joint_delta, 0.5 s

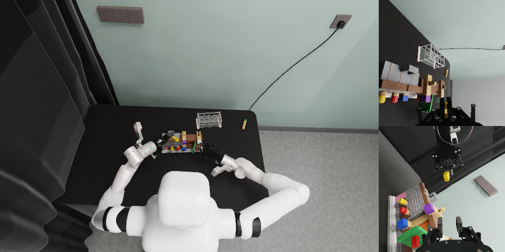R joints 68 59 -111 -93 -10 -35 -38, 434 -86 190, 44 89 11, 37 -29 88, 25. L joints -9 30 13 -124 -119 22 50, 468 81 244, 70 -60 -38, 10 -44 89, 4. Camera -137 -11 1309, 53 0 -85, 3 -100 3

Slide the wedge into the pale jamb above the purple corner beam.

R511461515544396495463501 L532429540537519462434496
